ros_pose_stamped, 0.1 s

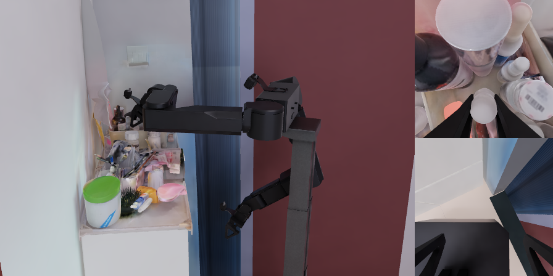R 331 -160 -462, 47 0 -89, 0 -100 0, 99. L 684 58 91, 59 6 -81, 9 -100 0, 25. Base. Camera -228 1730 716, 32 -88 -34, -94 -34 0
right_pose: {position: {x: 0.3306, y: -0.1598, z: -0.4625}, orientation: {x: -0.971, y: -0.001, z: -0.240, w: 0.001}}
right_gripper: {position: 0.0990}
left_pose: {position: {x: 0.6840, y: 0.0579, z: 0.0911}, orientation: {x: -0.950, y: -0.043, z: -0.310, w: 0.015}}
left_gripper: {position: 0.0252}
base: {forward: 0.0000, left: 0.0000, turn_left: 0.000}

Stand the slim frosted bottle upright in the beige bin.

right_pose: {position: {x: 0.3308, y: -0.1597, z: -0.4622}, orientation: {x: -0.971, y: -0.001, z: -0.240, w: 0.001}}
right_gripper: {position: 0.0989}
left_pose: {position: {x: 0.6839, y: 0.0584, z: 0.0891}, orientation: {x: -0.950, y: -0.044, z: -0.310, w: 0.015}}
left_gripper: {position: 0.0453}
